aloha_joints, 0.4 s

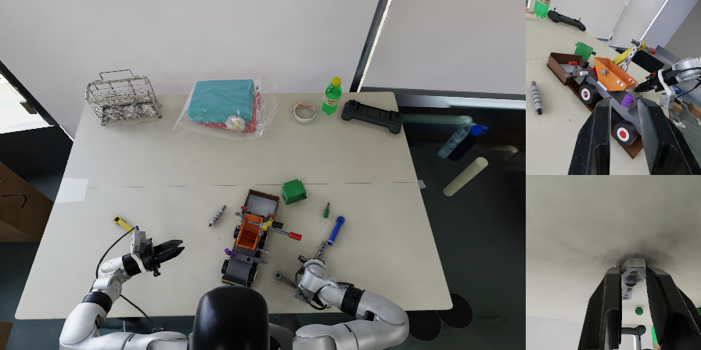R joints -27 -75 56 -37 -64 8 72, 232 -206 12, 45 -22 -87, 45 90 0, 18. L joints -18 84 -45 7 -98 -11 -70, 256 170 137, 37 -93 1, -82 -33 47, 20. Camera -5 -37 995, 48 -2 -88, -3 -100 1
[-0.308, 1.470, -0.787, 0.117, -1.717, -0.184, -1.220, 0.25, -0.470, -1.308, 0.970, -0.643, -1.121, 0.134, 1.257, 0.22]

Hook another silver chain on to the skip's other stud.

[-0.308, 1.470, -0.787, 0.117, -1.717, -0.184, -1.220, 0.24, -0.482, -1.344, 0.944, -0.675, -1.076, 0.125, 1.268, 0.00]
